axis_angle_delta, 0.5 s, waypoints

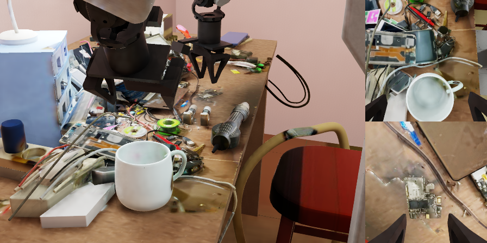R 456 -341 48, 1 0 -100, 84 -54 1, 45. L 415 162 171, 5 -53 -85, -100 -8 -1, 89. Camera 124 810 439, 30 -87 -40, -94 -33 0

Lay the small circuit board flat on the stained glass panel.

right position: 0.0 0.1 -1.2; rotation: 0.49 -0.86 0.15 0.3; gripper: 6.0
left position: 0.0 0.0 0.0
